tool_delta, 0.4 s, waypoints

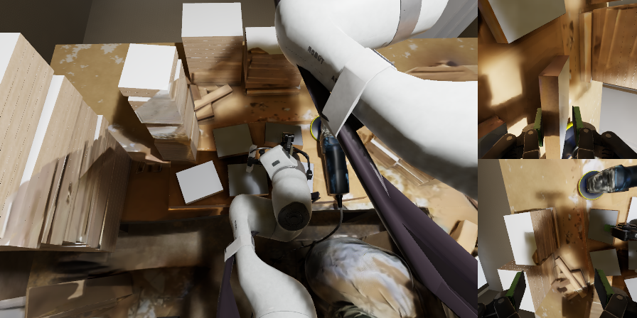R 174 429 453, 11 93 35, -6 36 -93, 88. L 163 772 383, 9 57 81, 6 -82 57, 38. Camera 822, 2 92 38, 100 -2 0

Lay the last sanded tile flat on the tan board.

R500500500 L503481479498500500499
